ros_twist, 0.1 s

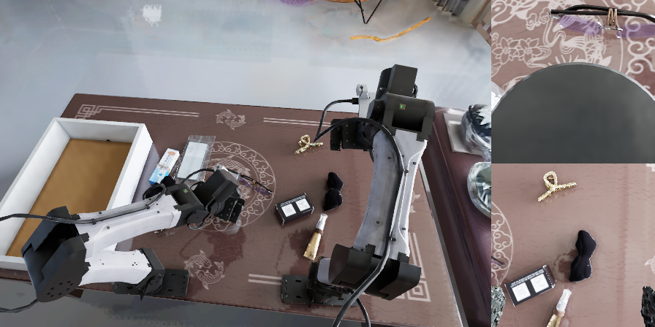R 281 -277 313, 49 -1 -87, -1 -100 0, 94. L 223 43 89, 53 -19 -82, -38 -92 -3, 94. Camera -158 -44 858, 55 3 -83, 5 -100 -1

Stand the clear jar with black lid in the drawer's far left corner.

right_twist: {linear: {x: 0.000, y: 0.000, z: 0.000}, angular: {x: 0.00, y: 0.00, z: 0.00}}
right_gripper: {position: 0.094}
left_twist: {linear: {x: 0.001, y: -0.002, z: 0.005}, angular: {x: -0.03, y: 0.00, z: -0.01}}
left_gripper: {position: 0.094}
